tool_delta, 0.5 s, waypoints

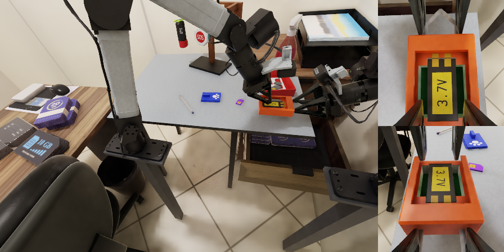R 284 383 399, -88 41 23, 25 0 97, 40. L 195 353 422, 55 83 -13, -27 3 -96, 34. Camera 438, -10 73 68, 99 14 0

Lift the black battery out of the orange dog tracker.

R500500500500500500460 L499501508499501498501
